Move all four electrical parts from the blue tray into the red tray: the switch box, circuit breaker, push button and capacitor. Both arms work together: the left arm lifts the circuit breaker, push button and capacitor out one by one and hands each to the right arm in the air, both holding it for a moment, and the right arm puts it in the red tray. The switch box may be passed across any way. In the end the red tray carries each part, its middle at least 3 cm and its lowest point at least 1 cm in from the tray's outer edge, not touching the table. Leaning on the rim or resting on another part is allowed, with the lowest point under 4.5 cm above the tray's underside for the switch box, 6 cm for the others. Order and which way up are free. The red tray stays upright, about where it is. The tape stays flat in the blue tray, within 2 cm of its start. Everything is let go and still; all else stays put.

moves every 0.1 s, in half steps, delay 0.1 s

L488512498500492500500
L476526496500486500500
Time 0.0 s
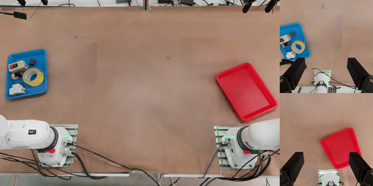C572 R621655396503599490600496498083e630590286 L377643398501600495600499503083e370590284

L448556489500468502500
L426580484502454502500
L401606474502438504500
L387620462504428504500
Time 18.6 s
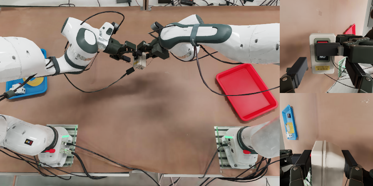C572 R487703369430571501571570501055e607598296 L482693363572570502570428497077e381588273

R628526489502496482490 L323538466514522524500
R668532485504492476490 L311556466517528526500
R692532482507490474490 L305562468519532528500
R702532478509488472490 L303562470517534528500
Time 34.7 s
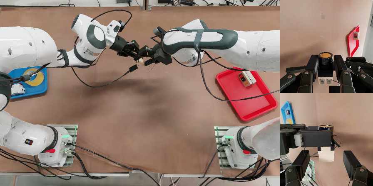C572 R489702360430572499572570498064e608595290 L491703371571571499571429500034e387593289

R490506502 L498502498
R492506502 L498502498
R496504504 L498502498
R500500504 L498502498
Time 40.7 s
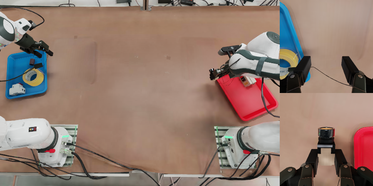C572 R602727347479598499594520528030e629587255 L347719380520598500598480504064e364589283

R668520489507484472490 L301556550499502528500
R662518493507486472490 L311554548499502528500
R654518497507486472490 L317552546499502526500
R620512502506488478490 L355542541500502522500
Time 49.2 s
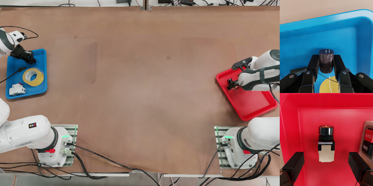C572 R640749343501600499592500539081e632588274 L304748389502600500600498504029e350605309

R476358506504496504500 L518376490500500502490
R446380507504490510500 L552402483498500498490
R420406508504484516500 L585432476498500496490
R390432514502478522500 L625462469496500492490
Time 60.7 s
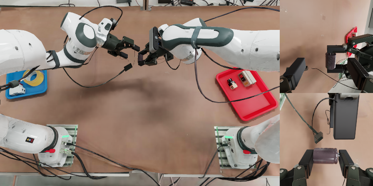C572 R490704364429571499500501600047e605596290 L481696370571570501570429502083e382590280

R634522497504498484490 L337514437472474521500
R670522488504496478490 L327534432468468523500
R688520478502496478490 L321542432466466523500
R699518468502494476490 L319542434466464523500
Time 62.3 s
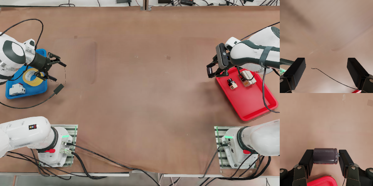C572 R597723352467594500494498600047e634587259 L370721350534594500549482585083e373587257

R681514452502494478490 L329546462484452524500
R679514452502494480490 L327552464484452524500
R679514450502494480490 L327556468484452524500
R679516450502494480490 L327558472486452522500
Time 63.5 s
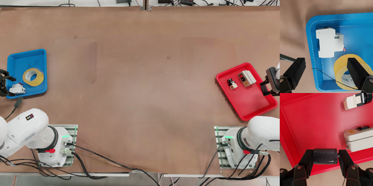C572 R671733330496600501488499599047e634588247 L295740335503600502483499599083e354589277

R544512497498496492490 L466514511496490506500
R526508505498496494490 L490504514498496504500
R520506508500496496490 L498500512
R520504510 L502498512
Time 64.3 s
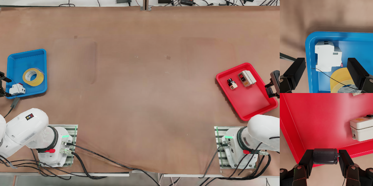C572 R678734328499600501486499599047e635588250 L288743336500600500477500597083e350591281

R502500504
hold
R496498502
R494498502
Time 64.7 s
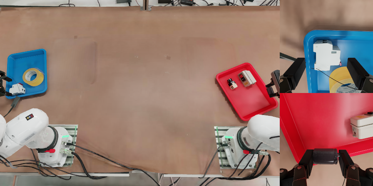C572 R679735329500600501486499599047e635588251 L288743337500600500477500597083e350591281

R496498500
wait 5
R498512500 L500510500
R498524500 L500520502
R498548500 L500534502
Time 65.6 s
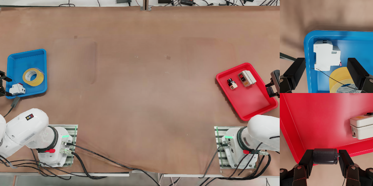C572 R679735329500600501486499599047e636588252 L288743337500600500477500597083e350591281

R498570498 L502546502
R496586496 L504546502
R498594494 L504544504
R498588496 L506530506
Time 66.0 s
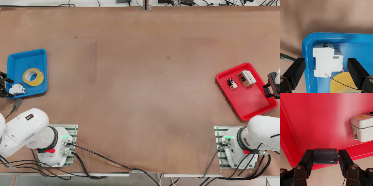C572 R679742329500600502486498599047e639587259 L288748336499600499477500597083e347593285

R500582496 L506518508
R502566496 L506506510
R504552498 L504500512
R506534498 L504498512
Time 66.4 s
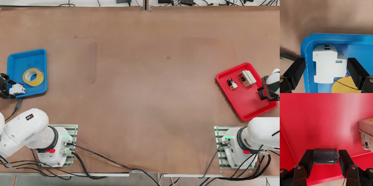C572 R678753329499600501485499599047e643589274 L288752335499600499477501597083e345594287

R506522498 L504498512
R506512498 L504498512
R504508500 L504498510
R504506500 L504498508
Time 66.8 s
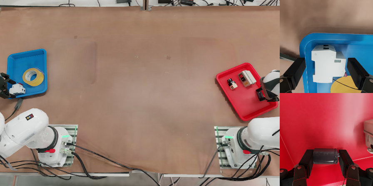C572 R678755329500600501485499599047e643589279 L288752336499600500476500597083e345594287

R504506500
R502506498
R502506498
R500504500
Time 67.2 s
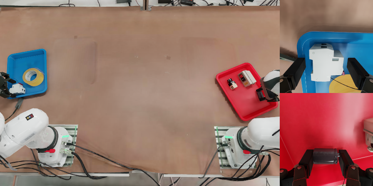C572 R679755329499600501486499599047e643590280 L288751337500600500477500597083e345594287

hold
hold
hold
hold
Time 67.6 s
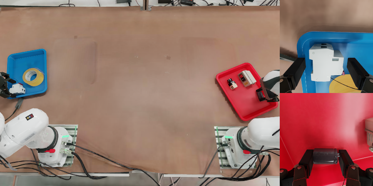C572 R679756329500600501486499599047e643590281 L288751337500600500477500597083e345594287

hold
R498500500500500500525 L500500498498500500460
R498500500500500500525 L500500498498500500460
R498500500500500500525 L500500498498500500460
R500500500500502500520 L502506498498500500460
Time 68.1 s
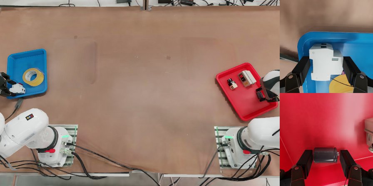C572 R679756329500600501486499599059e643590281 L288751337500600500477500597067e345594287

R500500498500502500508 L502508496498500500460
L502506496498500500460
L502506496
L502504496
L502504496
L502504496
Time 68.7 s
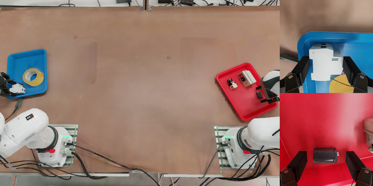C572 R679756329500600501486499599072e643590281 L288751337500600500477500597067e345594287

L502504496
L502504496
R500480498 L502486496
R500462498 L502466496
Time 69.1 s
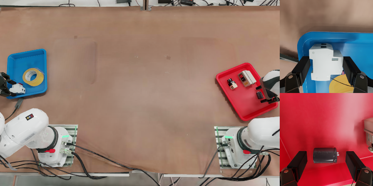C572 R679756329500600501487499599072e643590279 L288751337500600500477500597067e345594287

R500422498 L502428498
R500384498 L500388498
R492360502502502502500 L508358504504500500490
R480350508504504502500 L520340508506502500490
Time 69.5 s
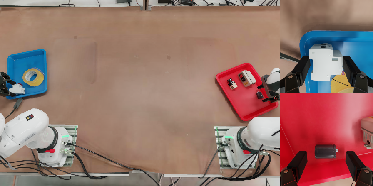C572 R679749329500600498487502599072e642588271 L289747336502600497478504598067e347593285

R444370515504512506500 L560356517508508498490
R416398520504520508500 L594382522508514494490
R381426528500528512500 L637412529508520490490
R351444535500536518500 L667434531508526486490
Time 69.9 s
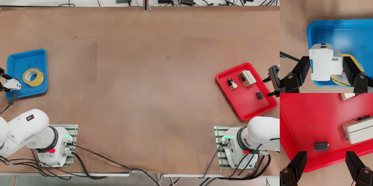C572 R671731333496600500498499600072e636588249 L298730339506600496485505599067e358588273

R329454538496540522500 L689444536510528482490
R323456538496542524500 L697446538512528480490
R323452536494542524500 L697444538514530478490
R327448536492544524500 L693442536516532478490
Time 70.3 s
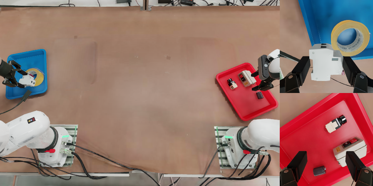C572 R645726340486599501520502598072e635589244 L326727344515599494499506600067e365587267

R329442536492544524500 L691440534518532478490
R329442536490544524500 L691440532520532476490
R329442534488542524500 L691442532520532476490
R329442532486542524500 L691442530522532476490
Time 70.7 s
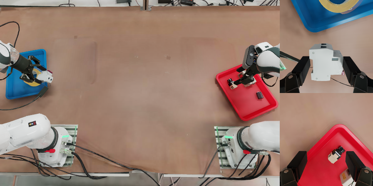C572 R620720346475597502542510590072e635589245 L354723349525597494516502599067e370586262

R329444530484542524500 L691444530522532476490
R329448530482542524500 L691444530523532474490
R327452528480540524500 L689444528523530474490
R327456528478540524500 L689444530523530474490
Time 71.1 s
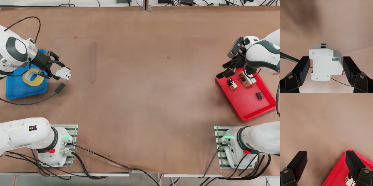C572 R598713350465594503558519579072e636588246 L379720353533594495529495595067e372586260

R325460528478540524500 L687442534525530474490
R325460530476540524500 L689440540527530473490
R325460530476538524500 L689442544527528473490
R325460532476538524500 L687448548527528473490
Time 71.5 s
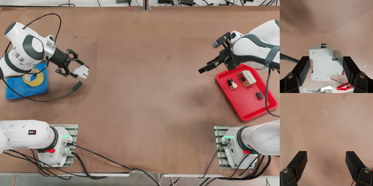C572 R570706353454589502572536559072e633587253 L411715355545589495544483588067e373587260

R323460530476538524500 L689454550527526475490
R323460530474538523500 L691458552527526473490
R321460526472538523500 L693460552527526473490
R319458524472538523500 L693458552527524473490
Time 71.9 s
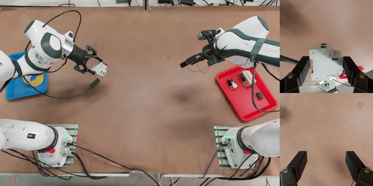C572 R548701355445584501576550541072e629587260 L435711357552585495553472580067e375587264

R319458524472536523500 L693456552529524473490
R318458522472536523500 L695454552529522471490
R328458520472532521500 L689454550529522471490
R336460519472530521500 L683454548529520473490
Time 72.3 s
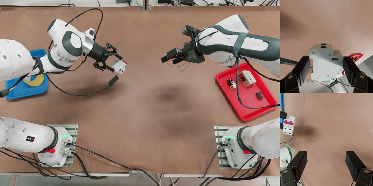C572 R523695356436577501576562518072e623587268 L463708360561579495560458569067e379588274

R370468517478524518500 L651458545524514476490
R400474518484518514500 L621460543520510480490
R440484517490510510500 L575464538516504484490
R466486515496506506500 L541466535512500488490
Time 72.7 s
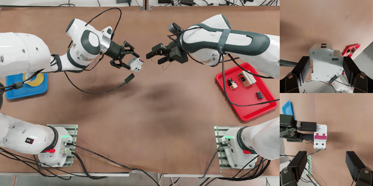C572 R505692357431572500572569501072e618589275 L484706362567574495562448559067e384591283

R482488514 L519464530510496490490
R488486510 L511464526510496490490
R488486508 L510462524510496490490
R488486508 L508462524510496492490
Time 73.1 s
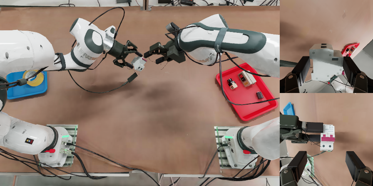C572 R503692358430572501572570499072e617589277 L487706364568573495562447558067e385592286

R490488506 L506468518508496494490
R492492504 L502474510506498496490
R496498502 L498482502
L496490496
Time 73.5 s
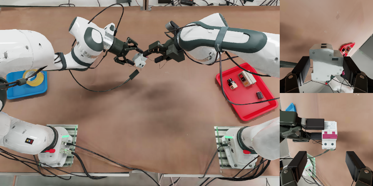C572 R501690358429571501571571499072e617589277 L489703367570571498559443557067e385592286

R502504502 L494496494
R502504504 L494502494
L492506492
L494506494
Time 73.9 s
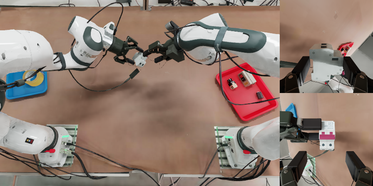C572 R501690359429571501571571499072e617590277 L489701367571571499559442556067e385592285

L496504496
hold
hold
hold
